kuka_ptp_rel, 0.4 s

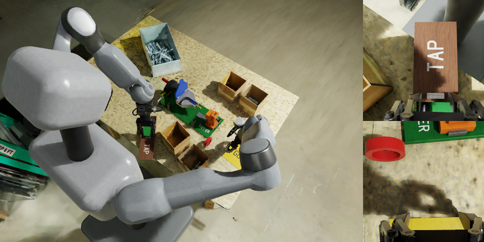R joints 50 50 -122 78 59 -8 -46, 531 -263 10, 2 24 -97, 100 -7 0, 74. L joints 120 68 -60 -115 -35 1 35, 297 92 43, -21 -16 -96, -61 79 0, 43. Camera -47 -406 1143, 41 33 -85, 63 -77 0

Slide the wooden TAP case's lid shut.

R: PTP_REL {A1 0.44, A2 -1.70, A3 -1.13, A4 -0.92, A5 -1.27, A6 1.98, A7 -1.09}
R: GRIP(75.5)
L: PTP_REL {A1 -0.01, A2 0.02, A3 0.06, A4 -0.02, A5 0.01, A6 -0.01, A7 -0.05}
L: GRIP(44.3)
